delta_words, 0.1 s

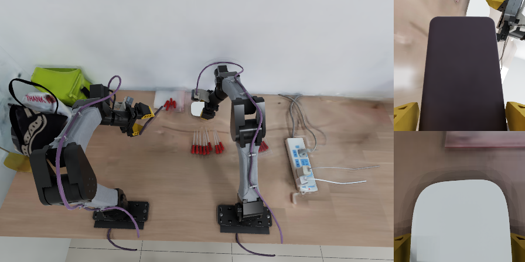R 43 826 546, -53 85 1, 3 1 100, 73. L -177 693 398, 76 60 25, 52 -79 32, 72. Camera 842, 2 89 46, 100 -2 0

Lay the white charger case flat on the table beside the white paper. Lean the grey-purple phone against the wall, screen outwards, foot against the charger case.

R left 14 down 5 away 2 ccw 1 tipleft 3 close 19 L right 6 up 19 away 3 tipaway 1 cw 1 tipright 3 close 18
